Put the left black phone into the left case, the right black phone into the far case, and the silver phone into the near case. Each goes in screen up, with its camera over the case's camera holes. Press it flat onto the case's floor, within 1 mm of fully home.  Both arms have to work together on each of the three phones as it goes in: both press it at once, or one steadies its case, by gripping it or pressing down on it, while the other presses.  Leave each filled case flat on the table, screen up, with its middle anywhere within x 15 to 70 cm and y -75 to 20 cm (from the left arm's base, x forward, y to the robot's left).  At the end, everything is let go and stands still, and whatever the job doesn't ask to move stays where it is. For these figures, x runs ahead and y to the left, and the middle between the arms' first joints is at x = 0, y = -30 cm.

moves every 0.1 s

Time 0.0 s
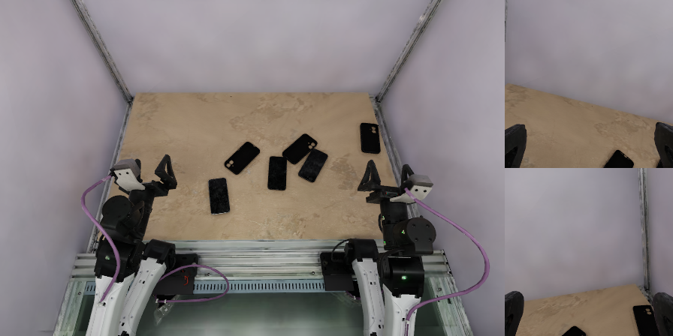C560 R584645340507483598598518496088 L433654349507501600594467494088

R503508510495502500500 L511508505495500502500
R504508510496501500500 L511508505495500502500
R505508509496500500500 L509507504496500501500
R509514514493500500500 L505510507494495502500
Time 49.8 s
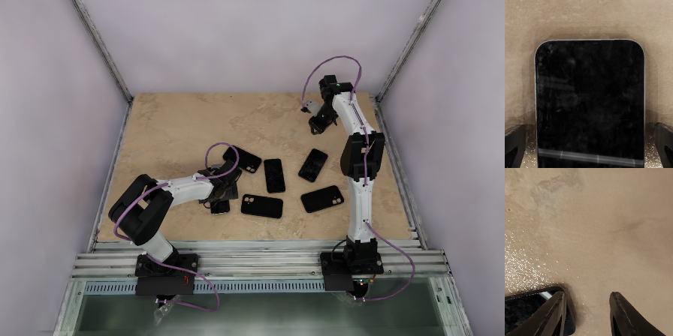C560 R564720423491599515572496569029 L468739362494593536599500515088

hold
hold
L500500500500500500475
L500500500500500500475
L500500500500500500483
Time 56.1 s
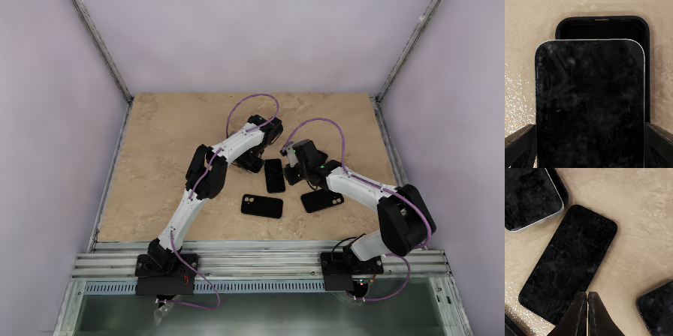C560 R532717376469580552585499553000 L491732396467592519550500586071

L495502510
L493503512
L493503511
L493504511
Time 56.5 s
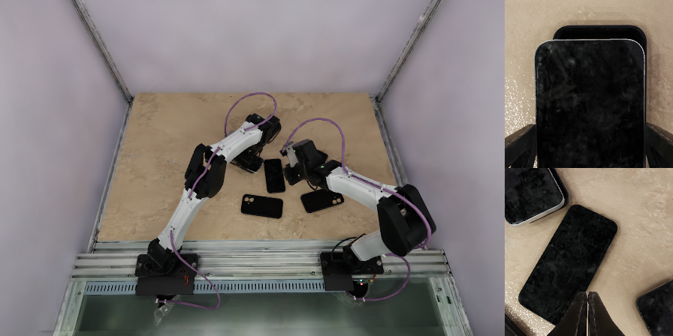C560 R532717376469580552585499553000 L489732397467592520549499587071

L494506511
L496506510499501501490
L495508510
L495509510
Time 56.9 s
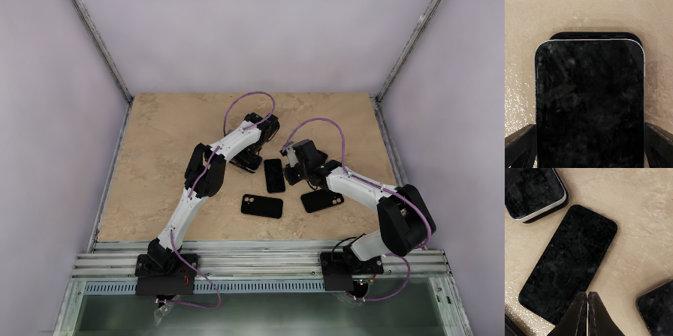C560 R532717376469580552585499553000 L488733399467592520548499588071

L495506508
L497503507
L498502507
L499502506
L498502506
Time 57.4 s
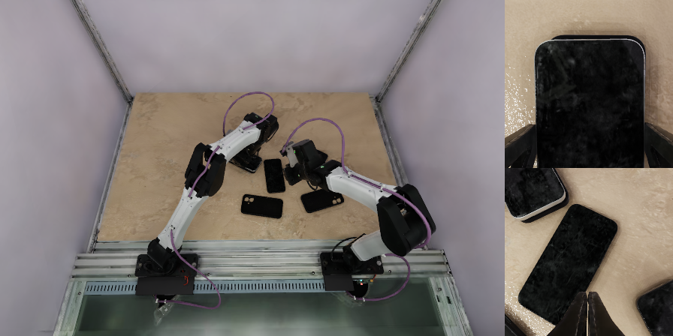C560 R532717376469580551585499553000 L488734399467592519548499588071

L498502506
L498502505
L498501503
hold
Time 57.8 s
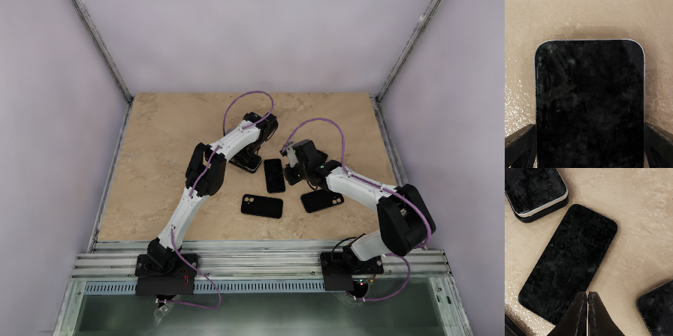C560 R532717376469580551585499553000 L487735401467592519549499587071

hold
hold
hold
hold
L500499499500500500514
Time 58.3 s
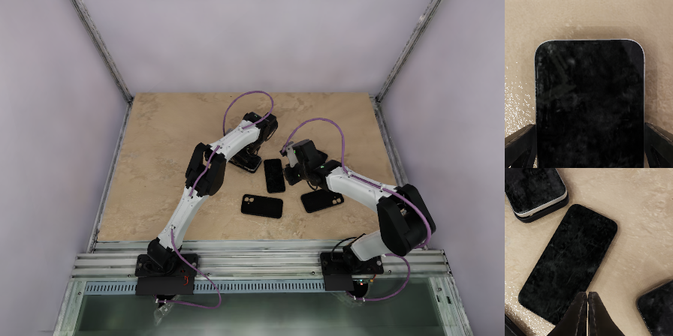C560 R532717376469580551585499553000 L487735401467592519550500587072

L500499499500500500512
L500499500500500499510
hold
hold
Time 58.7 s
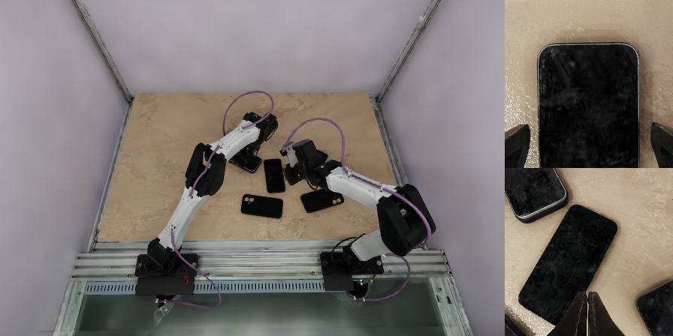C560 R532717376469580551585499553000 L487735401466592519550500587083

hold
L501490499
L501480499
L501477499
L501478499
L497489496495500493500
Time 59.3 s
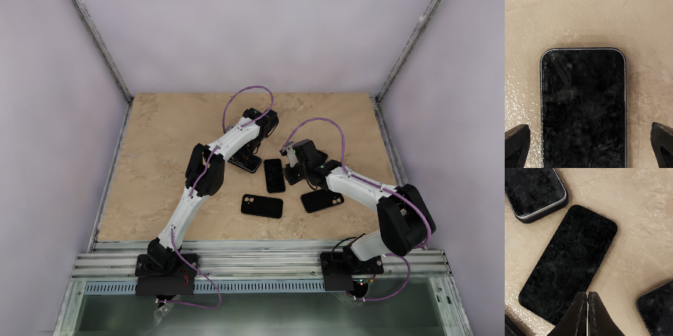C560 R532717376469580551585499553000 L488730402467592520550499587083

L495497493491500487500
R487502505501498501500 L494499494488500480460
R474505510503496503500 L494498494487500476460
R462507515504494504500 L501496497490500475460
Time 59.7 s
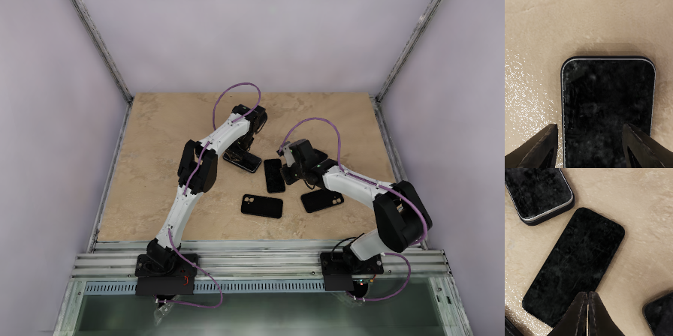C560 R528719377468580550583499555000 L482731400478597507548504588041

R456507519506494505500 L507496497492501476460
R454502523508495506500 L511498496492502478462
R464496520508497507500 L512498496495503482482
R465496520508497507500 L510498497495502483500
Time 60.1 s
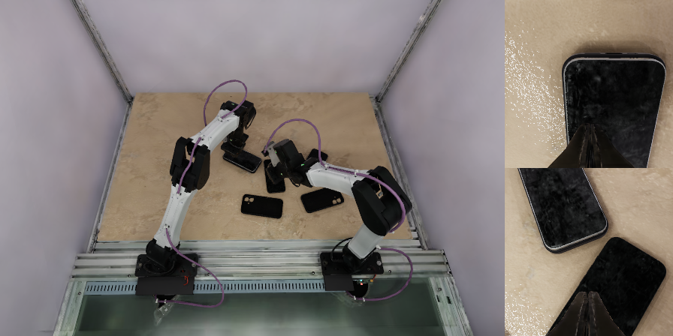C560 R516723381462578550579499561000 L482732399494600500548503588000

R464497521508497507500 L507497496494501482500
R457500524509496507500 L506495497494501481500
R466500518507497506500 L505494498496501484500
R473507514507498505500 L506493498498501488500
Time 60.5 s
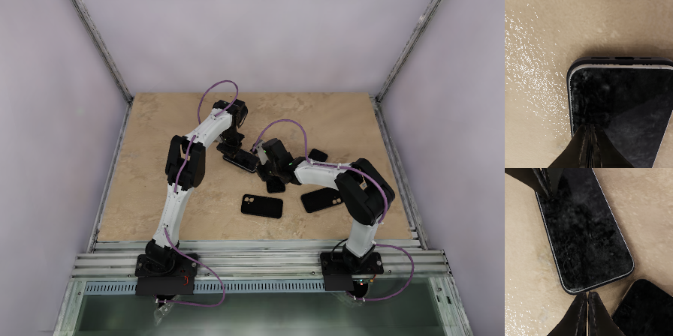C560 R505726385457574551576500565000 L480733398505600493548504588000

R480509513506499505500 L510492499500501491500
R483508513506499505500 L511492498501501493500
R488509510505500504500 L510498499501501494500
R493507508504500504500 L509503499501501494500
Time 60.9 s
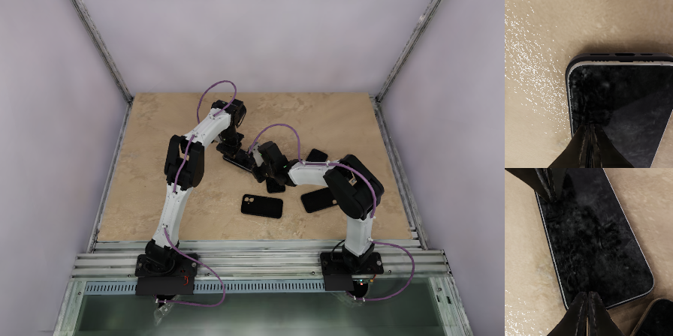C560 R501731387455573552576500566000 L481733398508599492549503587000

R495504506504500504500 L508507500501500495500
R497508504503500503500 L507510500501500496500
R499508502502500502500 L506507501501500497500
R501507501 L506505501501500497500
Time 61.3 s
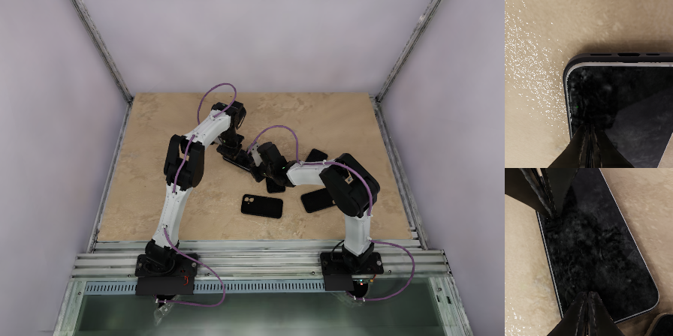C560 R500732389454571554576500566000 L482735398509599492549502587000

R502509499 L506508501501500497500
R503511499 L506511501501500497500
R504513498 L506514501501500497500
R505513497 L506514501
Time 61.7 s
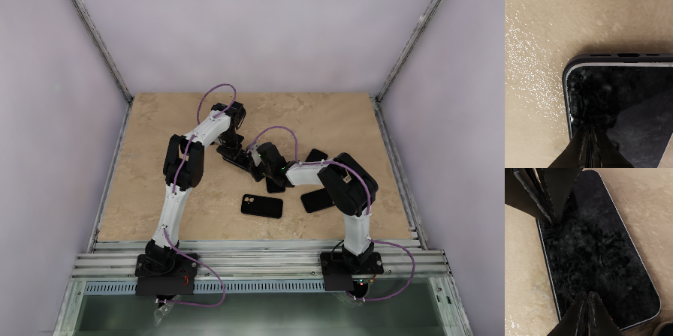C560 R499733390453569555576500566000 L482736398510599493549501587000

R506516496 L506516501
R507518495 L506519501
R508520494 L506518501
R508517493 L505517500
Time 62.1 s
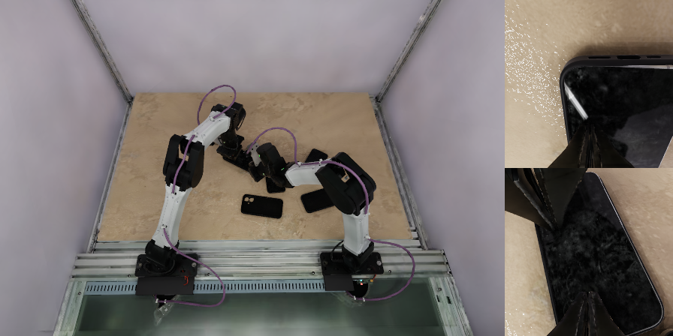C560 R498733391452568556576500566000 L482736398510599494549501587000

R508516493 L505517500
R509516492498501497500 L505517500
R509516492498501497500 L505517500
R509516492498501497500 L505517500
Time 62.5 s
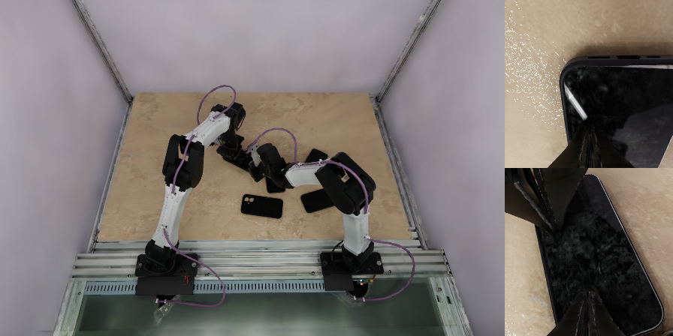C560 R498734391451566557576500566000 L482736398510599494549500587000

R508516492497500497500 L505517500
R508516492496500496500 L505517500
R508516492495500496500 L505517500
R508515492495500496500 L505517500
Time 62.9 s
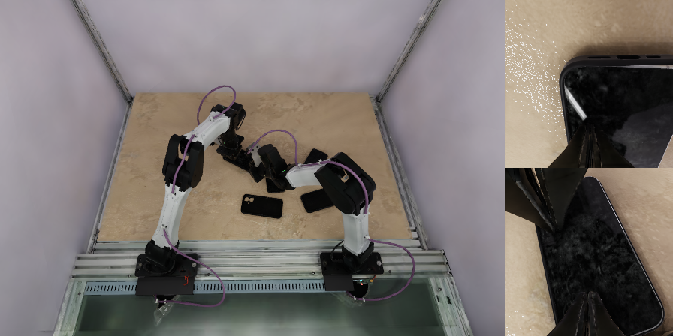C560 R498734391450565557576500566000 L482736398510599494549500587000

R508515492495500496500 L505517500
R507514493495500496500 L505517500
R507513493496500496500 L505517500
R507513493496500496500 L505517500
R507513494496500496500 L505517500
R506513494496500496500 L505517500
R506512494496500496500 L505517500
R506512494496500496500 L505517500
R506512494496500496500 L505517500
R506512494496500496500 L505517500
R506512494496500496500 L505517500
R506512494496500496500 L505517500
R506512494496500496500 L505517500
R506501494496500496500 L505503500
R506490494496500496500 L505490500
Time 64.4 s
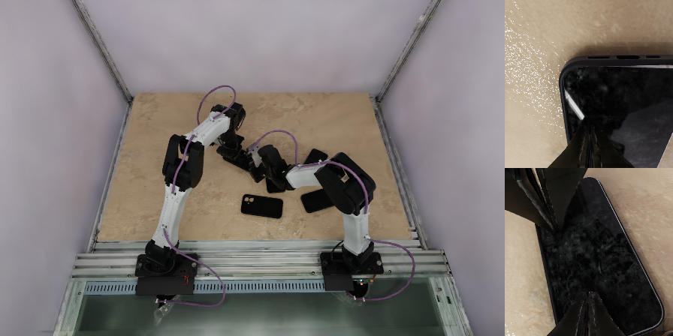C560 R499734390450565557576500566000 L482736398510599494549500587000

R509487498496500496500 L507486507
R511484503496500497500 L509484513
R511484513 L511489521
R510484520 L508501519495500501500
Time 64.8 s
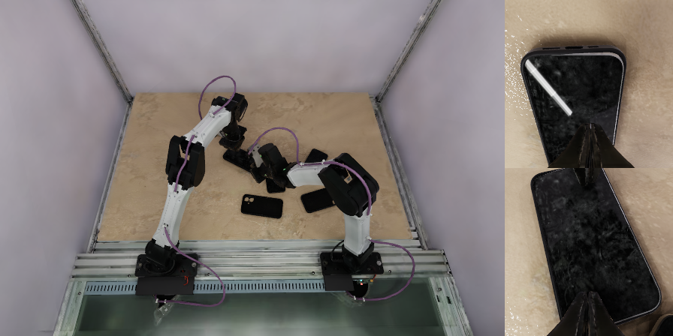C560 R500734389452570553575501566000 L486730406514599501549492587000

R509484520 L503509509492500502500
R509488521503502500500 L498515498491500503500
R508492522505503500500 L493516490491500503500
R507495521506503500500 L494513491493499502500
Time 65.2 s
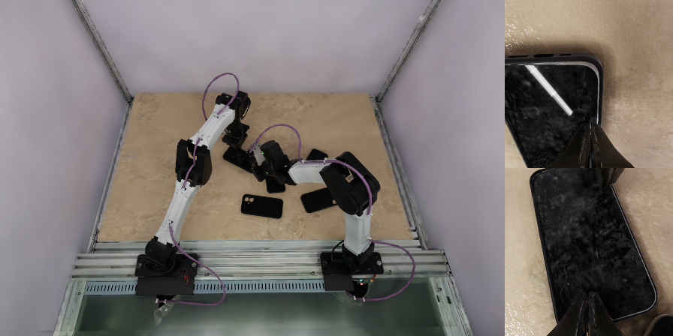C560 R501734389451571550573503568000 L487733409512599498549496587000

R507498521506503500500 L496514495496499501500
R507500521506504500500 L497515496496499501500
R507502520506504500500 L496517495496499501500
R507503519505504500500 L498514499
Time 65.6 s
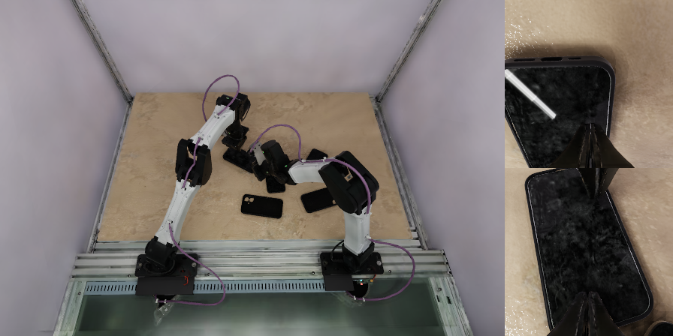C560 R501734391450570551573503568000 L486735407511599495550499587000

R507504516504503499500 L498516499
R507506514504503499500 L499513500
R507508513503503498500 L499513501
R508511512503503498500 L499516500
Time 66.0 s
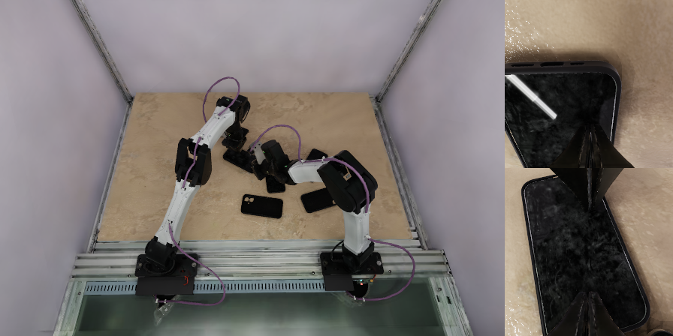C560 R501734392449568553574503568000 L486737407511599495549499587000

R508511510502503498500 L499516501
R509511509502503497500 L499516500
R509511507501503497500 L499516500
R510511506500502496500 L499516500
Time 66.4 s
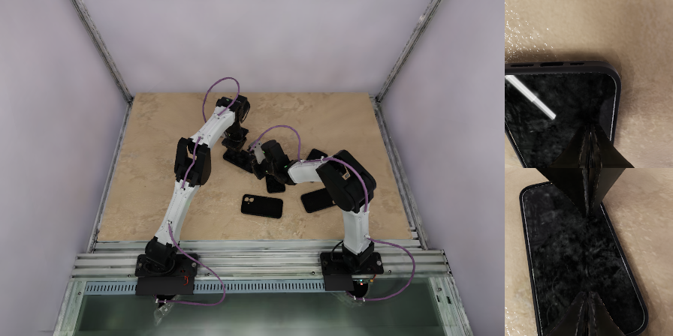C560 R500734393449567554574502567000 L486737407512599495549499587000

R510511506500502496500 L499516500
R510511505500502496500 L499516500
R510511505500502496500 L499516500
R510511506500503496500 L499516500
R510511506500503496500 L499516500
R510511506500502496500 L499516500
R510511505500502496500 L499516500
R510511506500503496500 L499516500
R510511506500503496500 L499516500
R510511506500503496500 L499516500
R510495505500503496500 L499499501499499499500
R510479505500503496500 L499481501501499499500
R510472505500503496500 L499474501502499498500
R510467506500502496500 L499469501503499497500
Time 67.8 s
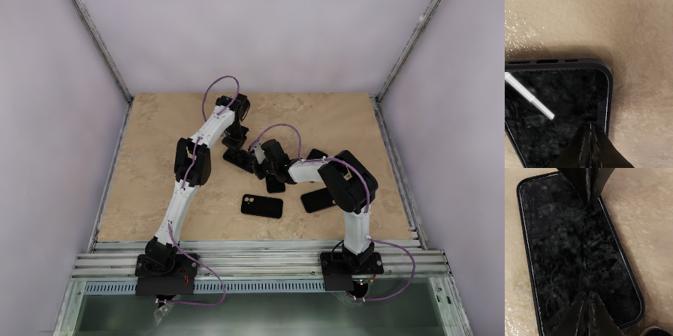C560 R502734392452571552574502567000 L487735408512599497549497587000

R509457506500504498500 L497460495502499497500
R506447508500505500500 L496449491502499496500
R506449508499508501500 L495439484502500494500
R506451509498511502500 L494435479502500492500
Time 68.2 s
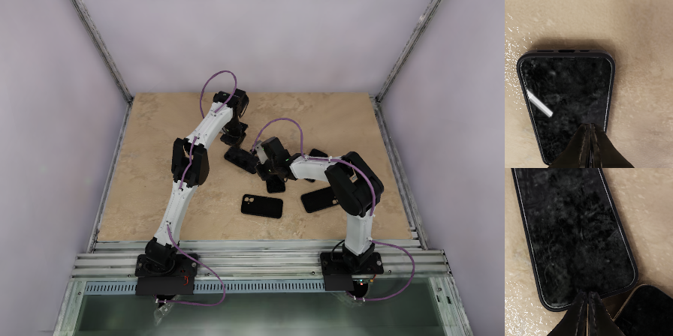C560 R508734387462582543577502564000 L486726406515599499549494587000

R504454511499513504500 L493441475501500492500
R499447517503514507500 L490458465499501491500
R494439522506514509500 L489476458498501489500
R492437523507515509500 L489488453498502487500
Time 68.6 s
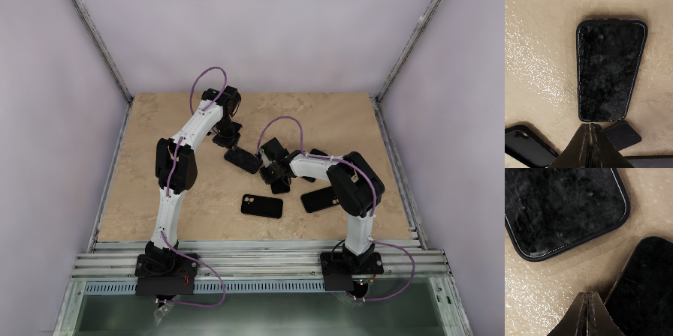C560 R514737382474590533583503556000 L483715396519598496549494587000

R491435524508515509540 L494494461502502484500
R491435524508515509540 L498499469506502483500
R492437524508516509540 L500505471506502482500
R489439526511512510540 L503504483506501486500
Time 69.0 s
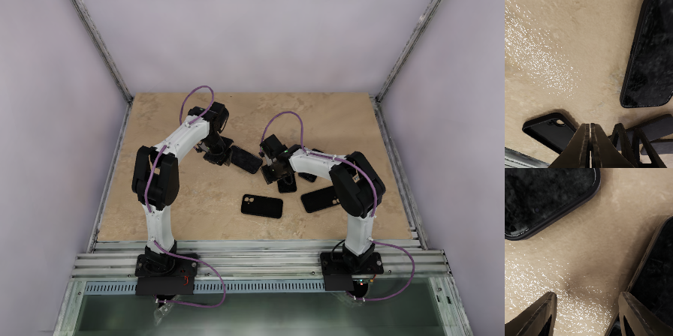C560 R518735379485595526590503543049 L478717379531595493549490586000

R488440527512512510540 L503506485506501486500
R487441527512512510531 L504507486506501486500
R485441528513512510510 L501510479505501486500
R484442529514511510500 L500507481504501487500
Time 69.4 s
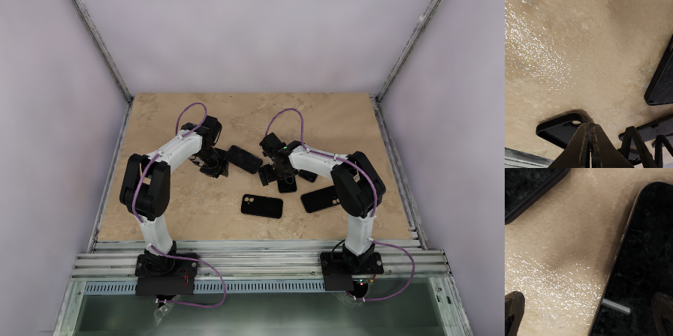C560 R521733377491597522593500536087 L476722371538592494549486586000

R482445530515509511500 L504500493505501489500
R484446527514510509500 L506496501505501492500
R484446526513512509500 L507494505504501494500
R485447525512513508500 L506495504502501495500
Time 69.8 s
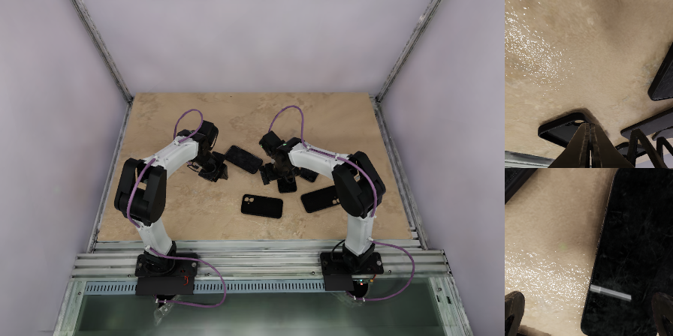C560 R524730375499598518596497526087 L476723369543590497548480585000

R483451526513510509500 L504495502501500496500
R483455525513509509500 L504495501501500496500
R483458525513509508500 L503496501501500497500
R483458525513509508500 L502497500
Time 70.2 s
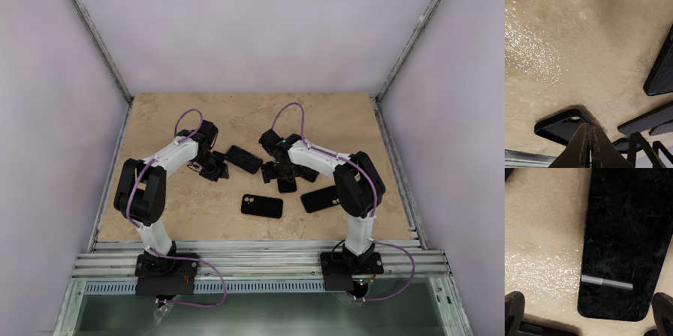C560 R526728374503599515598494519087 L477723370545589498548478585000

R483459526513510508500 L501498500
R484462525513510507500
R483465526513508508500
R480468527514505509500
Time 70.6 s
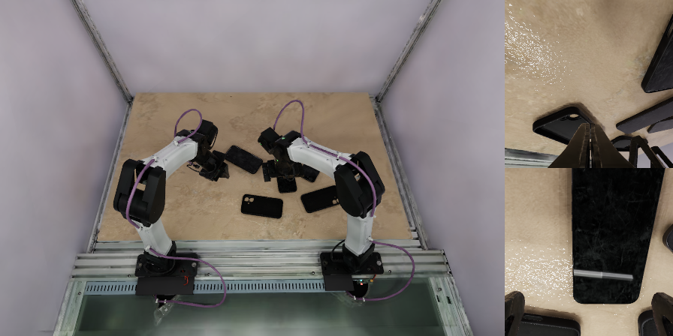C560 R528725372508599512599490511087 L478722370547588498548477585000

R478469529515503510500
R477469531516502511500
R476469532517501511500
R475469532517501511500
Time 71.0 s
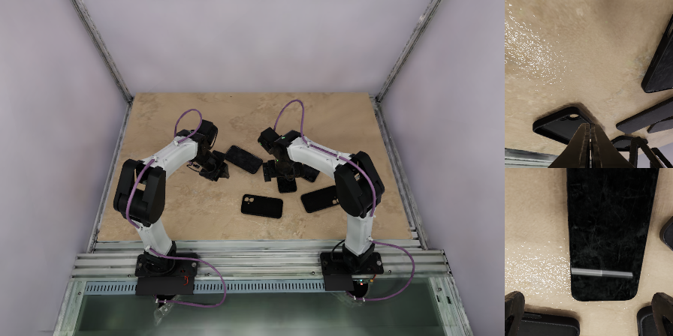C560 R528724372509599512599490510087 L478722370547588498548477585000

R476470530516501511500
R481475525513501510500
R486482518510500508500
R491486512507500506500
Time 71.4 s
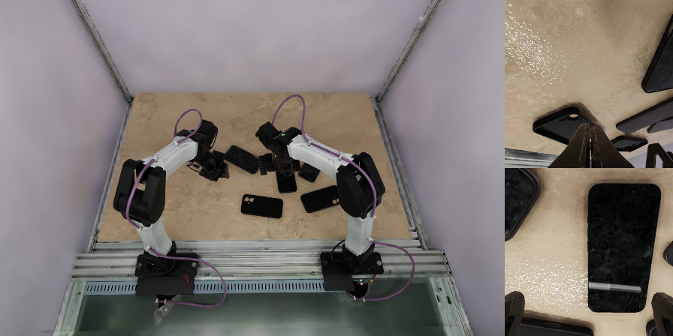C560 R524720377504598520599495509087 L478722370547588498548477585000

R495490508505500504500
R497495505503500502500
R499499502
hold
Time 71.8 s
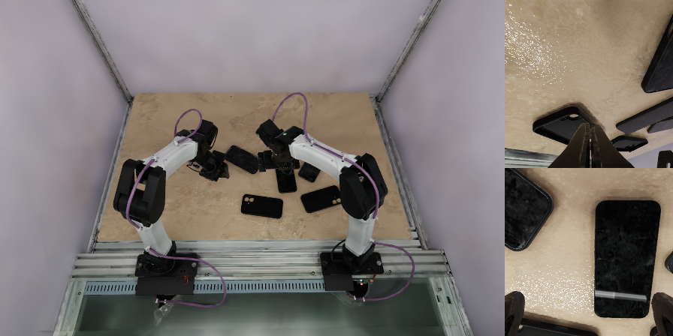C560 R522717379500597525600498508087 L478722370547588498548477585000

R501502499
R501502499
R501502499
R501502499
R501502499
R501502499
R501502499
R501502499
R514509499503500500500
R527517499507500500500
R534521498510500500500
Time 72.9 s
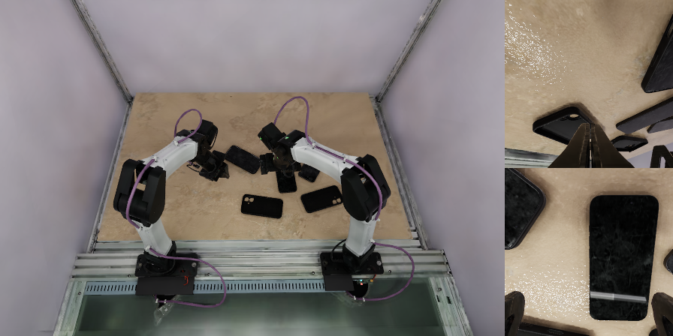C560 R524720378500597526600498508087 L478722370547588498548477585000

R529523507510499500500
R516520519510499502500
R506522523509498502500
R504525517505498501500
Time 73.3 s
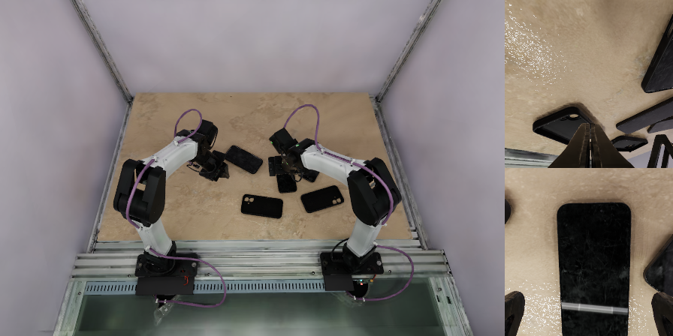C560 R531725381499594535600499507087 L478722370547588498548477585000

R503528510502497499500
R503530506
R504529502
R505524500
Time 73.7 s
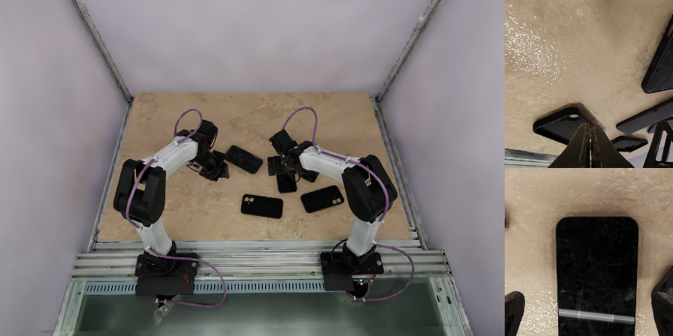C560 R531729384498593537600499508087 L478722370546589498548477585000

R505522499
R506522498
R506525497
R507527495497499498500
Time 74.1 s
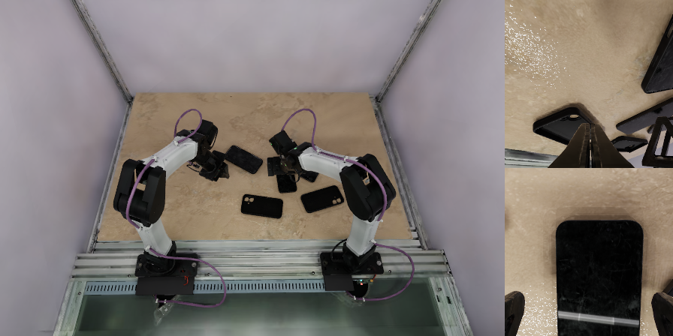C560 R530731384497593538600500508087 L478722370546589498548477585000

R507524495498499498500
R507520495498499498500
R506517496
R506515497
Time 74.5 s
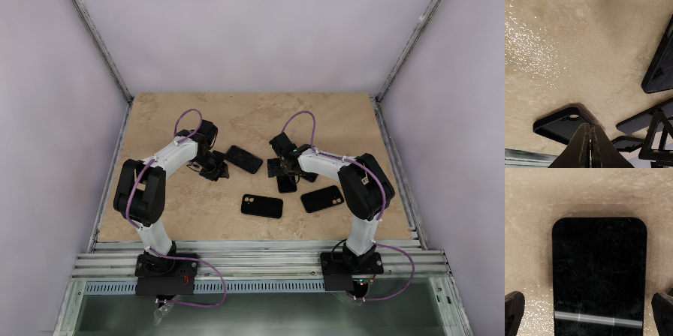C560 R530732384497592538600500508087 L478722370546589498548477585000

R506515496497499498500
R507515495497499498500
R507514495497499498500
R504510496
